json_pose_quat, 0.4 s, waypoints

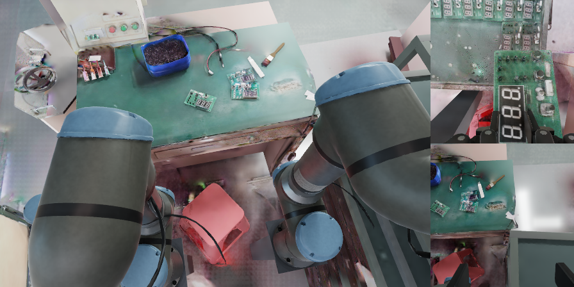R 258 -443 1181, 47 1 -88, 0 -100 -1, 87. L 173 440 437, 0 1 -100, 99 11 0, 29. Camera -11 48 1373, 41 -7 -91, -17 -98 0
{"right": {"position": [0.258, -0.443, 1.181], "rotation": [0.006, -0.971, 0.001, -0.240], "gripper": 0.087}, "left": {"position": [0.173, 0.440, 0.437], "rotation": [0.003, -0.666, -0.746, -0.002], "gripper": 0.029}}

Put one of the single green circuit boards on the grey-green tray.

{"left": {"position": [0.166, 0.437, 0.427], "rotation": [0.000, -0.641, -0.767, 0.002], "gripper": 0.000}}
